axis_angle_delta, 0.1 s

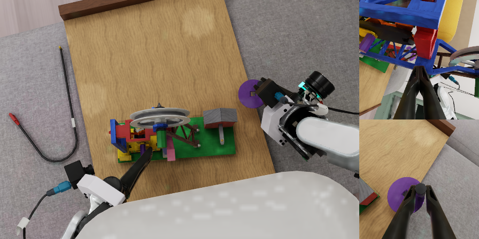R 328 -170 108, 75 23 -62, 51 -80 32, 12. L 241 53 155, 67 -68 -30, 31 -11 94, 0. Camera 163 17 781, 19 -4 -98, -20 -98 0

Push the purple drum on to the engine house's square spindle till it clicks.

right position: -0.7 -0.4 0.4; rotation: -0.76 -0.23 0.60 4.0; gripper: 0.0
left position: -0.1 0.0 -1.4; rotation: 0.89 0.46 0.01 4.0
